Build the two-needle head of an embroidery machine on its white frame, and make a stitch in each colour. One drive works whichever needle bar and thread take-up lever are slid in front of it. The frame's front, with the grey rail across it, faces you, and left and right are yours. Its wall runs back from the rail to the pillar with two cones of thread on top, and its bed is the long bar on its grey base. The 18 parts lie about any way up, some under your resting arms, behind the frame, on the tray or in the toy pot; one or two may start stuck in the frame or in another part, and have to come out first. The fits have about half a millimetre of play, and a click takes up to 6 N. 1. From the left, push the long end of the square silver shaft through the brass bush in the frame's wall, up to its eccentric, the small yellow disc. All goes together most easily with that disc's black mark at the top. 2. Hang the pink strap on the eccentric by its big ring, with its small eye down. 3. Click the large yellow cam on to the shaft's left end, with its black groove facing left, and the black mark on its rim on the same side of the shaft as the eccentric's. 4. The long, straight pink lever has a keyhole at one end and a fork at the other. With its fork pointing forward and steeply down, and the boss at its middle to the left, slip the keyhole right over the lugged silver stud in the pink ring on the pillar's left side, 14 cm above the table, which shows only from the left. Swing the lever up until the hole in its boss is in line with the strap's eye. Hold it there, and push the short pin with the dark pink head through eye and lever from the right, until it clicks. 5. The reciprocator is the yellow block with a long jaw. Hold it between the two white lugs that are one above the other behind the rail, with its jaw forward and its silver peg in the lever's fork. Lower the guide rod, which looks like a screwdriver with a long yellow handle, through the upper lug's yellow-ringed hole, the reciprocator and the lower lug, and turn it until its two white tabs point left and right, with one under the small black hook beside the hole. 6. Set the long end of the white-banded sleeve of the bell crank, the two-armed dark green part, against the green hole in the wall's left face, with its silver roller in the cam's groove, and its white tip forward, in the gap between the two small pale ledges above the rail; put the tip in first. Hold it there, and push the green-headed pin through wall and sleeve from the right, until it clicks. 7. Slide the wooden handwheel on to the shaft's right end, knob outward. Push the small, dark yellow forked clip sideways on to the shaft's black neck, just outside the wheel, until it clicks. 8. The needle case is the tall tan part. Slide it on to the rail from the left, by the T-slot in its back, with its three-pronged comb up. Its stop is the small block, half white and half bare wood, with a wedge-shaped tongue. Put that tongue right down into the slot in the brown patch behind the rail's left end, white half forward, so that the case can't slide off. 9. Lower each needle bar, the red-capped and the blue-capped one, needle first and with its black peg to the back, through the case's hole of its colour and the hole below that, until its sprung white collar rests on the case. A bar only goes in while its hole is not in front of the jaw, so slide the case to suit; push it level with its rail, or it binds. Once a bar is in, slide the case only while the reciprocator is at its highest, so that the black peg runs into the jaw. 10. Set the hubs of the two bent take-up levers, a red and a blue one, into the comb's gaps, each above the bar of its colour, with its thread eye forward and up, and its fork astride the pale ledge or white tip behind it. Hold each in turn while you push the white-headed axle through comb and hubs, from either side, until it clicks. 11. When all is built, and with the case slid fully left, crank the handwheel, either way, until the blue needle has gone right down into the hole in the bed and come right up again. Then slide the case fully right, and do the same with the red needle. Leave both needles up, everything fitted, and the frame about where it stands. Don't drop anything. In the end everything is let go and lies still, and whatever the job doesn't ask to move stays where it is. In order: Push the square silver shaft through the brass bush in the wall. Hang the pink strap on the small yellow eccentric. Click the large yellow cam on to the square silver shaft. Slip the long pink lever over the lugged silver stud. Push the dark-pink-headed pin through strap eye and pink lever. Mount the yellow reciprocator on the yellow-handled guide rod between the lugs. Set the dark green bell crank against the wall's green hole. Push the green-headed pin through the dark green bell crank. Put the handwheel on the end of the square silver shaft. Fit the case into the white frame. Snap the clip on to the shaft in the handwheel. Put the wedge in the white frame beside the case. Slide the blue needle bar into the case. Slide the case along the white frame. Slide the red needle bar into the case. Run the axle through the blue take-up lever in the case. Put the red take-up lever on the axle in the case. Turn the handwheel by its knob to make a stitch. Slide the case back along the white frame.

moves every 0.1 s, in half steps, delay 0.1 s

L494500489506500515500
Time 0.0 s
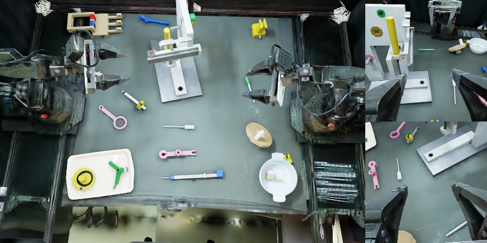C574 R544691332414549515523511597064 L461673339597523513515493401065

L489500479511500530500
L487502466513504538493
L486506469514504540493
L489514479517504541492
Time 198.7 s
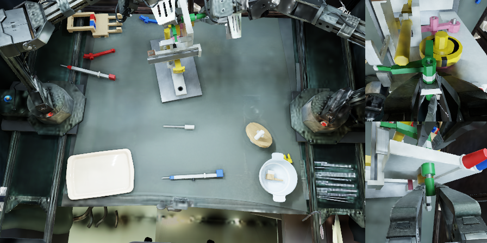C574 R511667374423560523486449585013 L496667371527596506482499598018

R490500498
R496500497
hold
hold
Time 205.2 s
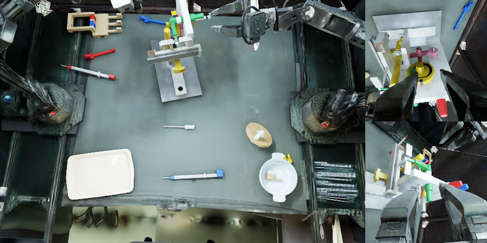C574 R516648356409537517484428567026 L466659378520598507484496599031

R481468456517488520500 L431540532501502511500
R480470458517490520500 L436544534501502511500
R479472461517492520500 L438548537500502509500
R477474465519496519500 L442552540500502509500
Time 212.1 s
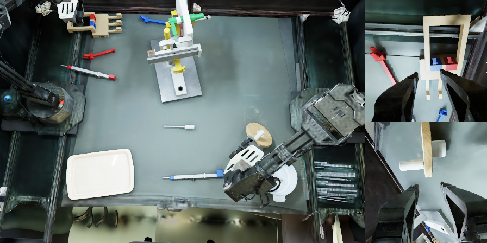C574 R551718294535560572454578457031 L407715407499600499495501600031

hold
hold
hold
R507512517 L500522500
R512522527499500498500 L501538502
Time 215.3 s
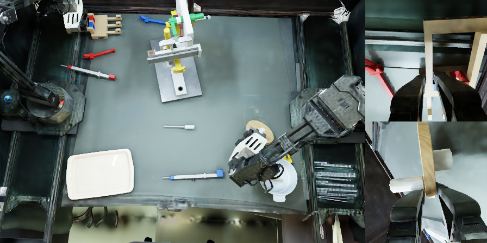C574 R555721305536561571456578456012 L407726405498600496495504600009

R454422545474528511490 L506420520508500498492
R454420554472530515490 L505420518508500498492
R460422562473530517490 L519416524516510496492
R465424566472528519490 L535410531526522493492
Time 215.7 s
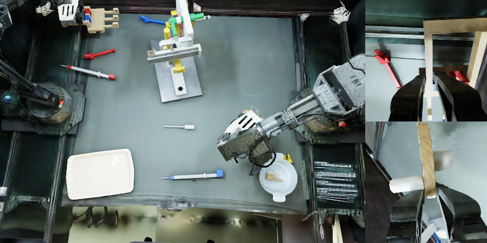C574 R549708313542572555444568453012 L407716405498600497496503600009

R469426573474526523490 L547406529530532493492
R470428577476528527490 L553404524530536493492
R476436574480524526490 L548416513525536496492
R477446569484522525490 L544428506519534497492
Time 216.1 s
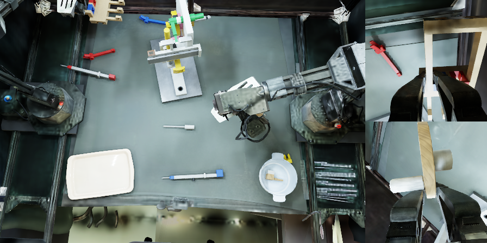C574 R545695328540585533426551456012 L415702407501599510518490598009

R481454558486516521490 L536440504515528499492
R479456559487516523490 L534446500513528500492
R477458564491516525490 L534450496512528501492
R478458566491516525490 L535452493511528499492
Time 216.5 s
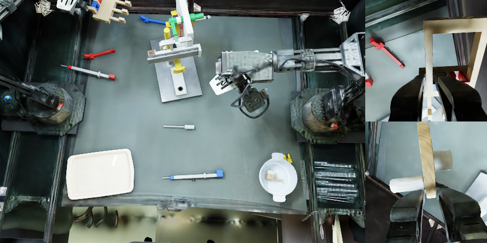C574 R544688338534591524418541460012 L419697405502599513533487593009

R477460569493516526490 L534454491511528499492
R477462571495516525490 L532458488509530500492
R474462575496514527490 L532458488508530502492
R473464578498514526490 L532460488508530502492
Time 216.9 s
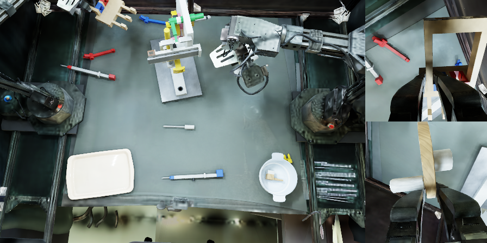C574 R541682351522596516409526469012 L425692401502599514552487585009

R472466580501514527490 L529462487507528501492
R471468581502512526490 L529462487507528501492
R467476583503512523490 L528460485507530501492
R465482584502510521490 L527462483507530501492
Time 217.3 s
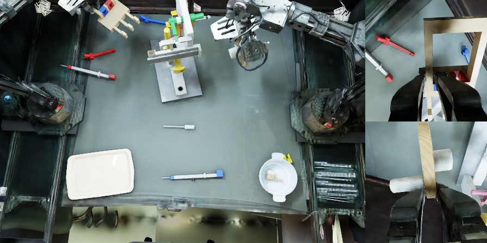C574 R539676365510598515404513477012 L429689397501599514566489574009

R463488583503510519490 L527462483507530501492
R462492586505510518490 L528462481507530501492
R460496587505510518490 L528462476505534502492
R465500571503506514490 L525464482505528502492
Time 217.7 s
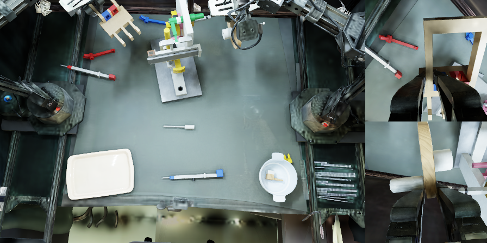C574 R535674377502599517402505482012 L432687392500599514578492562009

R466502568505504513490 L525462480505532502492
R466506568506504511490 L525458475506536503492
R473504551505504509490 L528456467506542503492
R481504528503502505490 L528456463506542503492
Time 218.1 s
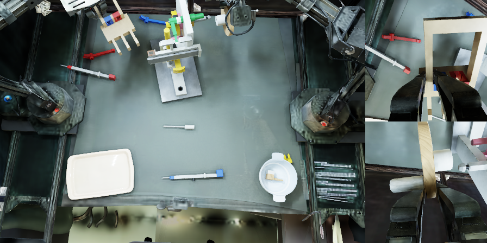C574 R531674389496598519401499486012 L436683385498599513591497541009

R483500511 L525456462505542502492
R483500507 L523456463505542502492
R486502507 L522456464506544503492
R486502507 L521456462506544503492
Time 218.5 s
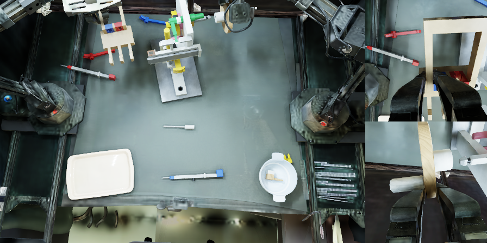C574 R531674390496598519401498487012 L439679377496599514599502515009

R487500505 L518458461505544504492
R492500502 L516458462504542503492
R496500500 L514458463504542503492
L513458464505542504492
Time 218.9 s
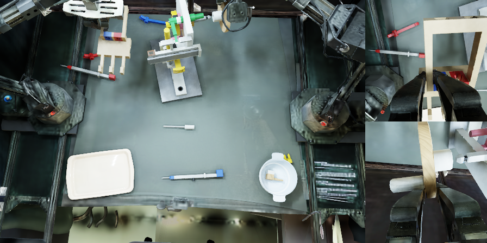C574 R530674391495598520401497486012 L440675371495599515599507491009

L510462463505542504492
L510464463505542504492
L511468465504542507492
L509472466504540507492
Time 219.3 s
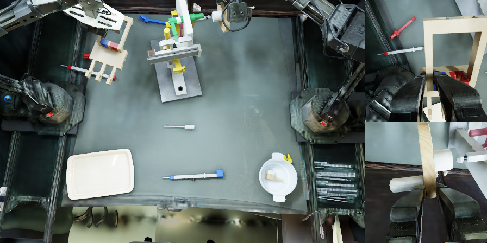C574 R529674391495598520401497486012 L441671362492598518591514462009

L510478468505540509492
L511482469504540512492
L514490475506538515492
L515496476507538517492
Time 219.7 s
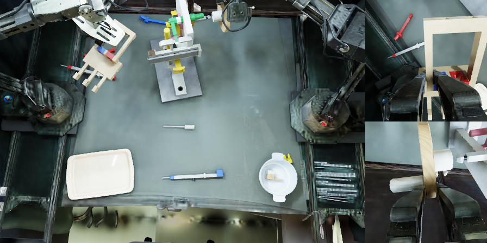C574 R529674391495598520401497486012 L442670356487597521577523441009

L517504477508536519492
L518508479509534520492
L519516481509532522492
L520520483510532524492
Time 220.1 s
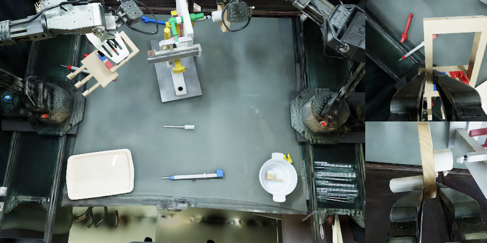C574 R529674391495598520401497486012 L444672352478593529558536427009

L518526486511532526492
L516530487512532527492
L517530489515530528492
L515530490515528528492
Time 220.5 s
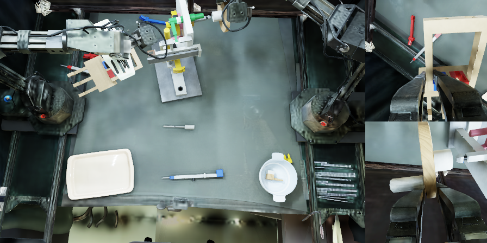C574 R529674391495598520401497486012 L447677349470587538538548421009

L516528492515528528492
L514526493515528528492
L515524494515530528492
L515522494517530527492
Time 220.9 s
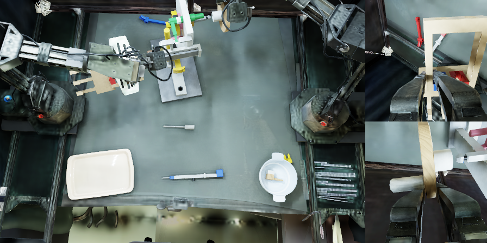C574 R529674391495598520401497486012 L449684346462576553510560421009

L514516497517528527492
L515516499515528528492
L514512501513528529492
L515512503513528529492
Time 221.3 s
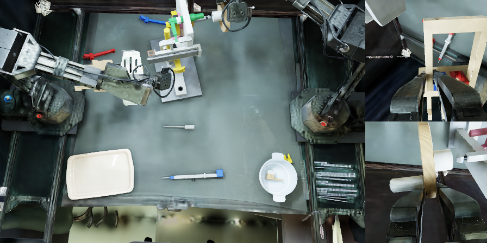C574 R529674391495598520401497486012 L452688345459563566484566427009

L515508503513528529492
L517504502513526529492
L518502504511526530492
L520502503512526532492
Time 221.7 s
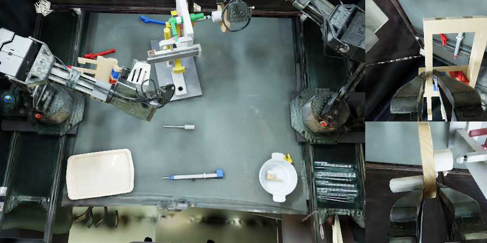C574 R529674391495598520401497486012 L454691345460552575461565434009

L520502503511524533492
L519500501511524533492
L521498500511524533492
L522498499511522533492
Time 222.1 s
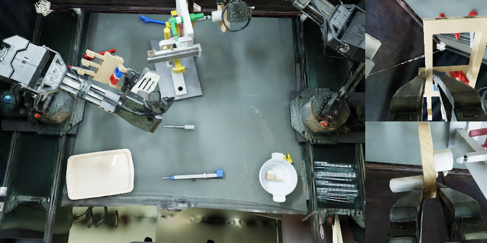C574 R529674391495598520401497486012 L457693345462539584438557445009

L523498497511522533492
L523498497509522534492
L524498494510520531492
L520498496511516528492
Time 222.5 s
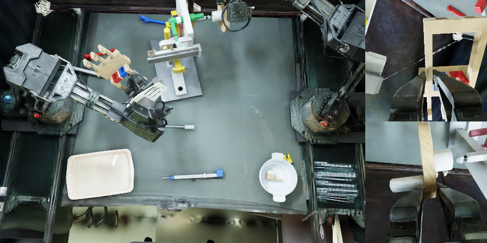C574 R529674391495598520401497486012 L460694345467527590420543458009

L518498495508514523492
L518494495506512520492
L517496493508512519492
L517496493509512520492
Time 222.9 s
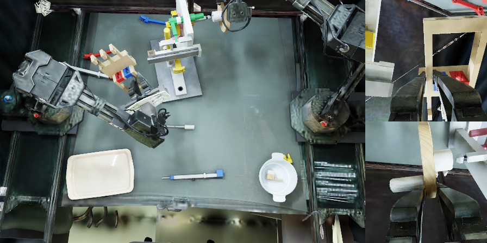C574 R529674391495598520401497486012 L463695344471517594410528467009

L513494495506508515492
L508492498503504505492
L504490500
L503490501
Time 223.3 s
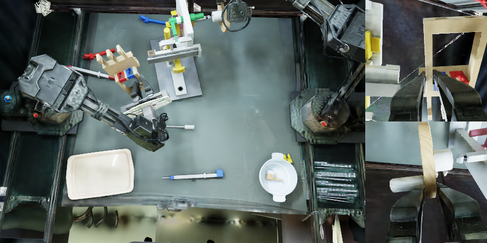C574 R529674391495598520401497486012 L464696343474513596407522471009

L503490501
L503490501
L503490501
L503492501
L503494501
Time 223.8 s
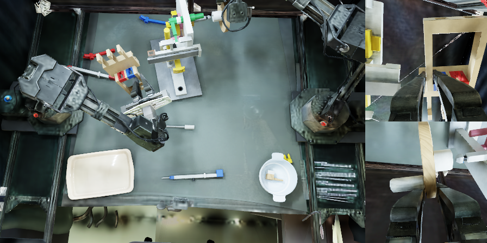C574 R529674391495598520401497486012 L465696343474513596407523472009

L502494499
L502496499
hold
hold
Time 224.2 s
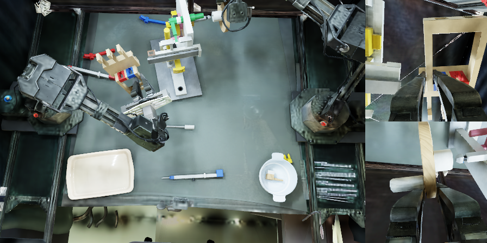C574 R529674391495598520401497486012 L465695343474513596407523472009

hold
L505502497504504512492
L511504492507508521492
L513508491509510525492
L516514487509512525492
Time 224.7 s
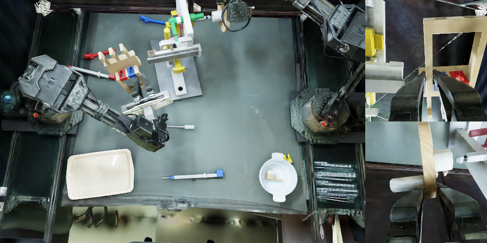C574 R529674391495598520401497486012 L466694343476510596405517474009

L514514488508510523492
L512514489509510525492
L511512490507508521492
L507512492505506513492
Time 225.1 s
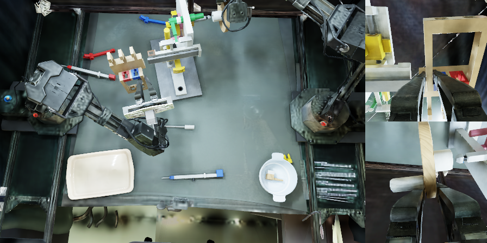C574 R529674391495598520401497486012 L468696341481503598402504481009

L503510494504502507492
L500508496
L501508497
L499508498
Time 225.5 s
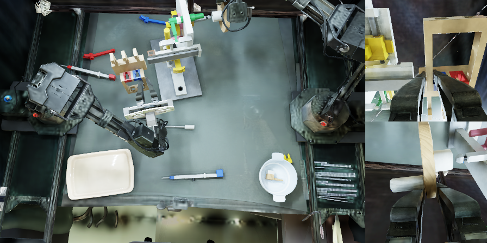C574 R529674391495598520401497486012 L469696341481502598402503481009

L499508498
L499506498
hold
hold
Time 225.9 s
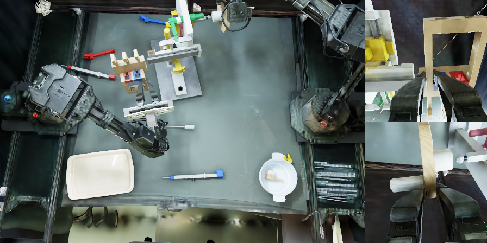C574 R529674391495598520401497486012 L469697340482501598402502482009

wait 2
R497502499497500499490
R496500500
R493502499496498500490
R492502502
R492500502496498500490
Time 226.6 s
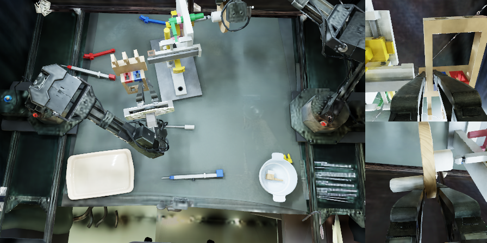C574 R529674390495598518401497486012 L469697340482501598402502482009

R492500502
R493500504
R492500502
R492500502
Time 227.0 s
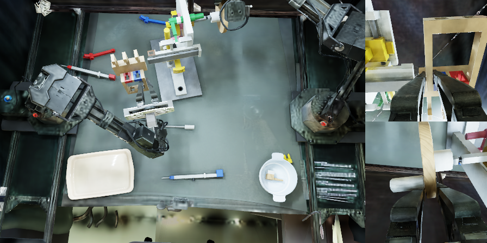C574 R528674390495598517401497485012 L469697340482501598402502482009

R494502501
R489502501
R487500498
R490500498
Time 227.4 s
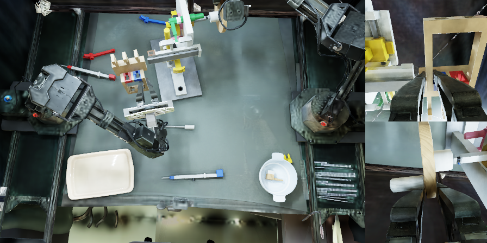C574 R527674390495598517401497485012 L469697340482501598402502482009

R493500499
R496502500
R496500500
hold
R496500500
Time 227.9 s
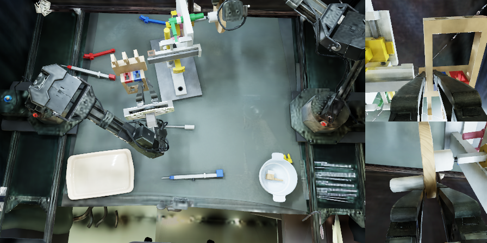C574 R526674390495598517401497485012 L469697340482501598402502482009

hold
hold
hold
hold
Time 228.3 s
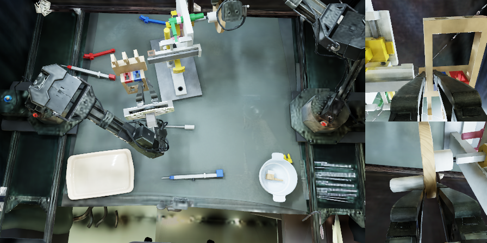C574 R526674390495598517401497485012 L469697340482501598402502482009

hold
R490500498
R480502497497500499490
R473502496
R472500494
R472500494
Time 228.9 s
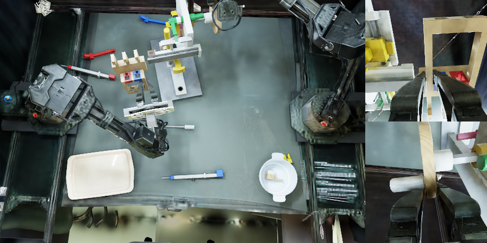C574 R522674389495599516401497485012 L469697340482501598402502482009

R472500494
R482498496
R485500497
R485500497
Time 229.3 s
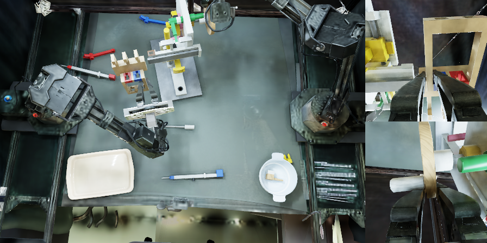C574 R518674389495599515401497485012 L469697340482501598402502482009

R485500497
R485500497
R487500498
R487500498
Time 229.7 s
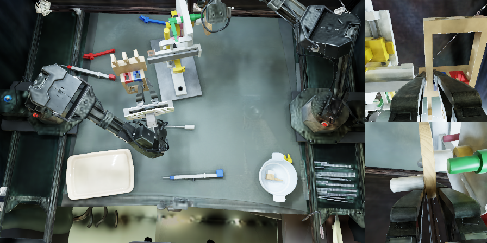C574 R515674388495599515401497485012 L469697340482501598402502482009

R487500498
R492500498
hold
hold
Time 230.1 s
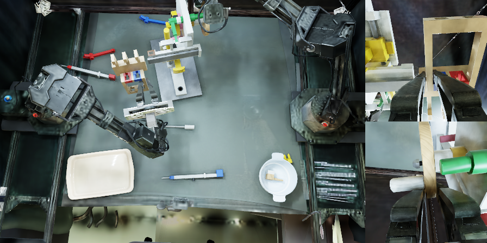C574 R514674388495599515401498485012 L469697340482501598402502482009

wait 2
R497500499500500500514
R497502499500500500510
R499500498500500500507
hold
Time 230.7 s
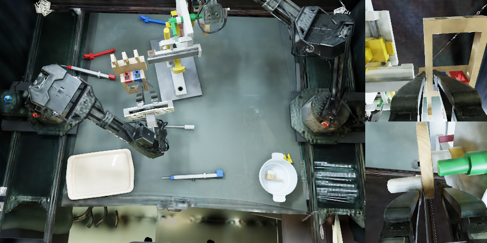C574 R513675388495599515401497485022 L469697340482501598402502482009

R503498501
hold
R504488500
R507474501
R505458497
R506448494
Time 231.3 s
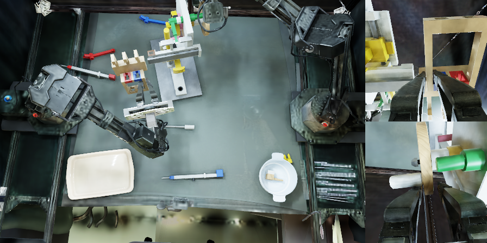C574 R514671387495599516401497486022 L469697340482501598402502482009

R504462495
R503484496
hold
hold
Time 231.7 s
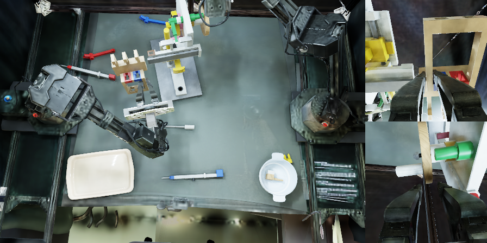C574 R514666387495599515401497486022 L469697340482501598402502482009

hold
R500490479497494504500 L507500501499502503492
R502478461496490509500 L511498499
R507468435493486513500 L509500500
R512458421491484518500 L509502500
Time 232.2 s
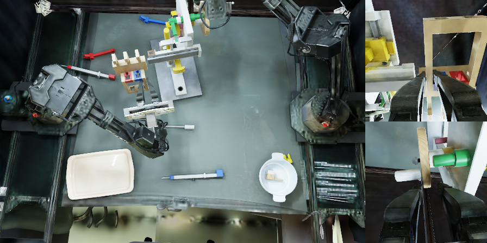C574 R514665382492599512402494482022 L469697340482500598402500482009

R511468440493490513500 L506500499
R513486439491490509500 L506500499
R515502431488490507500 L506500499
R517506425486490507500 L504500500
